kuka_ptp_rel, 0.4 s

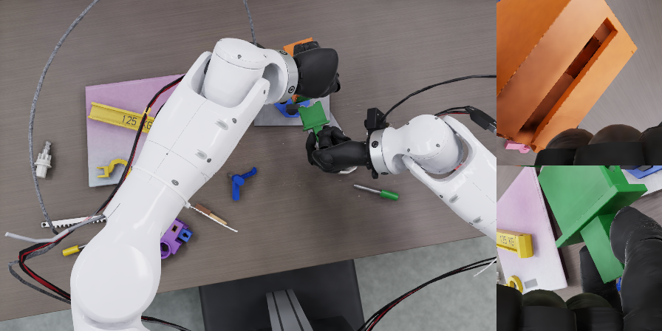R joints -53 -42 35 -91 -139 -30 -51, 464 -107 146, 40 7 -92, 15 -99 -1, 13, tips 16 -130 191, 16 -157 187, -3 -123 118, 10 -123 107, 23 -120 99. L joints 1 -84 17 -49 67 -41 25, 572 -91 250, 21 4 -98, 15 -99 -1, 52, tips -35 109 200, -30 173 200, -27 122 116, -12 121 111, 6 120 104. Camera 347 50 1167, 8 -1 -100, -16 -99 0

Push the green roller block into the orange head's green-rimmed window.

R: PTP_REL {A1 0.56, A2 -0.67, A3 -0.27, A4 1.16, A5 -0.34, A6 0.22, A7 -0.47}
R: GRIP(0.0)
L: GRIP(10.0)
